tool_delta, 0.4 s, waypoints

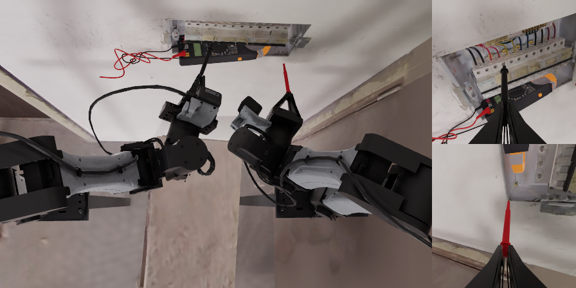R 231 881 227, 29 35 89, 12 -94 33, 8. L 29 775 231, 26 15 95, 93 21 -29, 6. Camera 918, 8 99 14, 100 -8 0

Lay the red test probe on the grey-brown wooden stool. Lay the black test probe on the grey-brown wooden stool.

R497516487491499508492 L504491482502501497494
